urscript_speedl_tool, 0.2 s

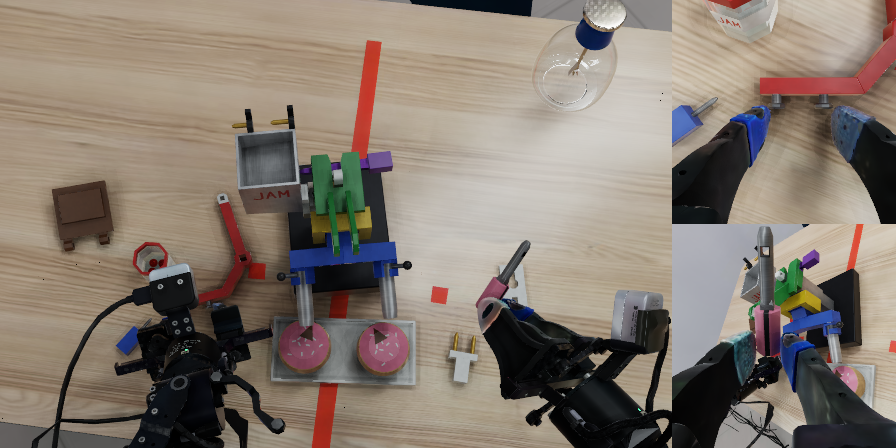R 133 644 146, -55 31 78, 65 74 17, 15. L -159 882 188, -13 80 59, 97 -2 25, 40. Camera 895, 0 95 32, 100 0 0

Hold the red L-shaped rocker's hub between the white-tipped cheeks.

speedl(in_tool([0.000, 0.000, 0.000, 0.00, 0.00, 0.00]), a=5) # right
rq_move(255) # right
speedl(in_tool([0.000, 0.002, -0.001, 0.04, -0.02, -0.01]), a=5) # left
rq_move(100) # left
